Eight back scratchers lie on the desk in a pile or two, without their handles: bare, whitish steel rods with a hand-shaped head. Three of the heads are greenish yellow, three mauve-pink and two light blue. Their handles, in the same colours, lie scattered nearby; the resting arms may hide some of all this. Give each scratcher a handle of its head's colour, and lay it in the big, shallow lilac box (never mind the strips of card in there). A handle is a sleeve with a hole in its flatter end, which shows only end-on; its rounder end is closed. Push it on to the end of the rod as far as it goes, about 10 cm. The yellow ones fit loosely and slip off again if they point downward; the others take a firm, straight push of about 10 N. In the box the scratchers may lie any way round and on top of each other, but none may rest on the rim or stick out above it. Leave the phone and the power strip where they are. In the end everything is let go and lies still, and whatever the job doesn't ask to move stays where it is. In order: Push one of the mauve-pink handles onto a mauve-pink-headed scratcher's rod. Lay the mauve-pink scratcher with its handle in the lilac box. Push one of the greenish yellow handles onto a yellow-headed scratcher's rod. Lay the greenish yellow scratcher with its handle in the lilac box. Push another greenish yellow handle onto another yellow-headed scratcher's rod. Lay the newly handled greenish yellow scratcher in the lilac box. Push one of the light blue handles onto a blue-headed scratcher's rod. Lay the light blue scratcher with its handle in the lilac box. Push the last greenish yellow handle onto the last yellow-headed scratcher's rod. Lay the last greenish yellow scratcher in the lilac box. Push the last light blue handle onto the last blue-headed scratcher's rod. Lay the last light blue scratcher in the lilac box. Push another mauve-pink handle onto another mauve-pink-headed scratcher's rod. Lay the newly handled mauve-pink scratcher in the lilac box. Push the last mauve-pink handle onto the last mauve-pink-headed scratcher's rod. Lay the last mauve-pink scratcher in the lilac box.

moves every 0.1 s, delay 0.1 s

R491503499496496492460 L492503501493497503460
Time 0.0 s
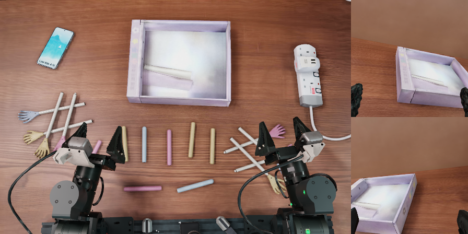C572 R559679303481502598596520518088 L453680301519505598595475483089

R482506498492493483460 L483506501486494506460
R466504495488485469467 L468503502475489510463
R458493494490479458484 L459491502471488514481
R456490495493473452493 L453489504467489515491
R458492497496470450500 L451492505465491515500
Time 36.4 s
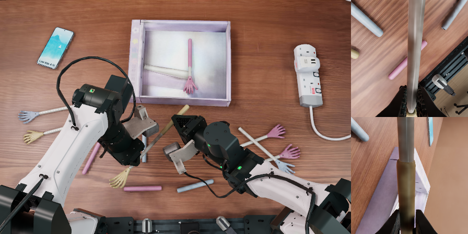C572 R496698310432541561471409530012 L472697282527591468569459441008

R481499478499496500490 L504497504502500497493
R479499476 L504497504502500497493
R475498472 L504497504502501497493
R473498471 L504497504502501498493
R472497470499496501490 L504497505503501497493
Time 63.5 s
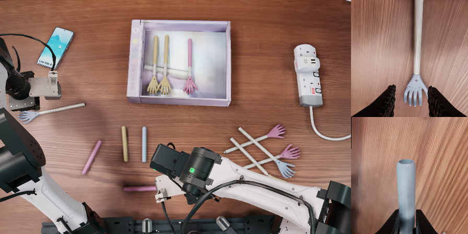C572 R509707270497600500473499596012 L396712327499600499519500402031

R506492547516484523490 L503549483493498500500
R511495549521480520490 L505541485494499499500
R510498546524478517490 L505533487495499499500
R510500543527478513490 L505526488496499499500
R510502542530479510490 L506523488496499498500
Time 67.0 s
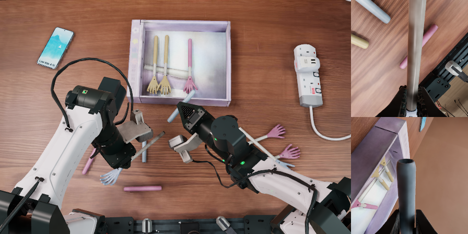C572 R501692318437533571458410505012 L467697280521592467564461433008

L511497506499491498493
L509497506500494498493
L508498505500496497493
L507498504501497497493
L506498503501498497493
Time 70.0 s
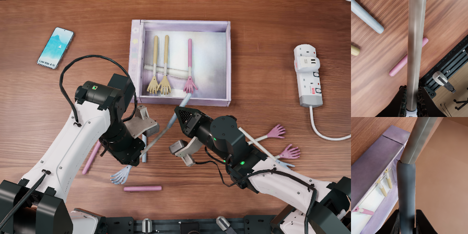C572 R499694316434536566451413497012 L472696281524591466570459441008

R498511491484503508490
R498516489473509515490
R497517487469511518490
R495514486469511519490 L502500500
R493510487479507514490 L502499500
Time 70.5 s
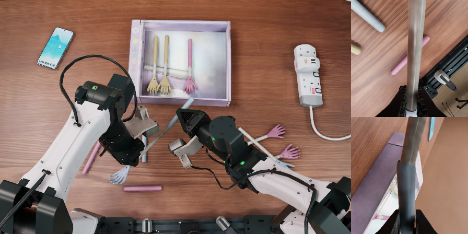C572 R500698315435541564463409521012 L471697281523591466569460440008

R492505489487502508490 L503499500
R493503491494499504490 L502500500
R494501493497498502490
R494501493498497501490
R494501493498497501490
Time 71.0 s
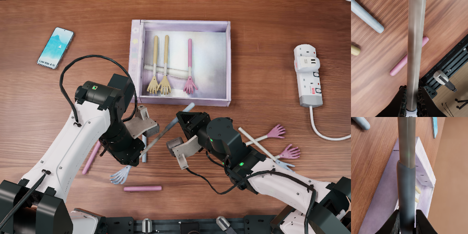C572 R500700313436544563473410535012 L472696281524591466569459440008

R494500494499497501490
R494500494499497501490
R494500494499496500490
R495500495500497500490
R496499497
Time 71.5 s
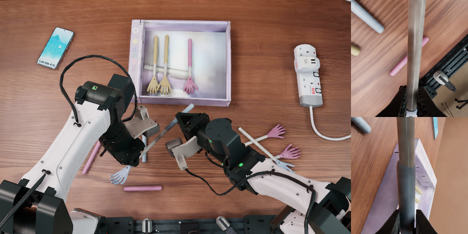C572 R499700312436544562474411536012 L472697281524591466569459440008

R497499498
hold
hold
R500499500501500499490
R501499500503501498490
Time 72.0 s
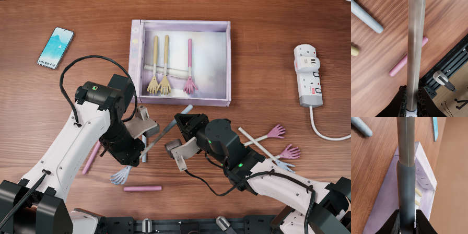C572 R499700312435544561473411536012 L472697281524591466569459440008

R493498492502498499490 L503498502501499498493
R486498484500494500490 L507497505502499496493
R479497474498488502490 L513494510503499493493
R474496468496483505490 L518492513504499490493
R468494459495478506490 L522490517506498487493
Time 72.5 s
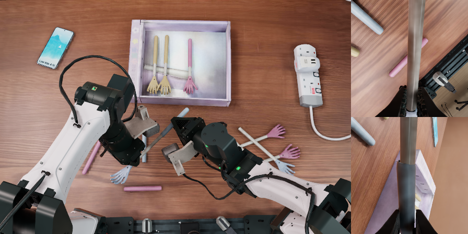C572 R496700309434545560471411534012 L472697281525591466569459440008

R461493448493472508490 L527487521507498485493
R456492440492468509490 L530485523508498483493
R454491435491465510490 L532483524509498481493
R450490429491464510490 L534482525509498481493
R446489423491462510490 L535482526509499480493
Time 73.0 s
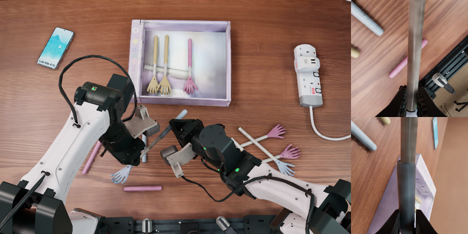C572 R495700307432545559471411535012 L472696282526591467569459441008

R443487419492463510490 L533482525509499481493
R439486415493463509490 L533482525509499481493
R438485413493464509490 L533483525509499481493
R436484411493463508490 L534483526510500481493
R439485414492465508490 L532483525509500481493
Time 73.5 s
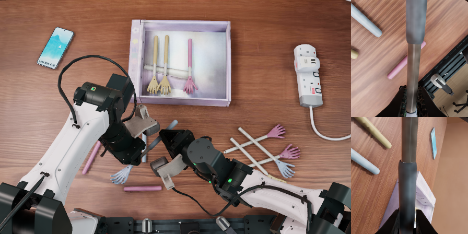C572 R487699299430544556472411535012 L473696282527591468569458441008

R500500500500500500490 L500500500500500500493
R500500500 L500500500
R499500499 L502500502
R499500498
R499500498 L502500502
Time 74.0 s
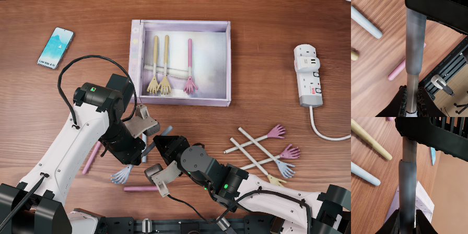C572 R485698296429544555472411535012 L473696282527591468569458441008

L502500502
L502500502
R499500498500498500522 L502500502
R499500498500498500522 L502500501
R499500499499498501516
R504498507501503501500 L495501496497500504493
R506498510501505501500 L493503496497500505493
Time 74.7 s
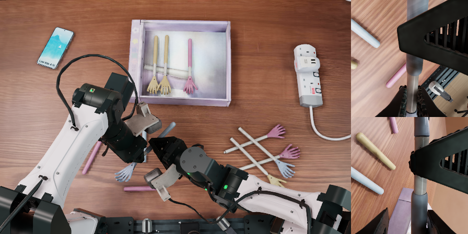C572 R483699293425545549469411534033 L475696283532590471567457440008

R505498509501505500500 L494503498498500504493
R505498508501505500500 L494503498498500504493
R505498508501505500500 L495503499499501504493
R513494504501504500500 L500503513500497504493
R520491498500503501500 L506503527501493504493
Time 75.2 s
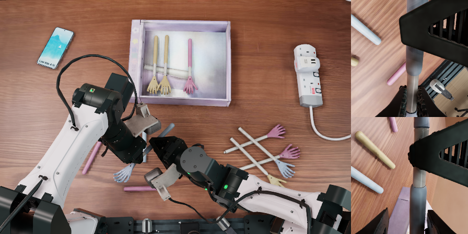C572 R484699294426545550469411534033 L474696283530591471568458440008

R537486490494507499493 L516502550504487503493
R550484485488512497493 L522502567506482503493
R561483487477525498500 L527502576507479503493
R566486492469537498500 L528503577505477503493
R565484497464547501500 L528502577505476502493
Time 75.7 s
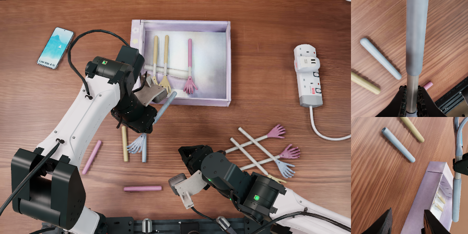C572 R506700286443566549463426556026 L481697306531593482580464451008

R559475501467553505500 L528503578505475501493
R557476500468557506500 L527503577505475499493
R556481497468558505500 L528503577505475499493
R554485495470558505500 L528507577505474497493
R552489493470557505500 L528510576505473496493
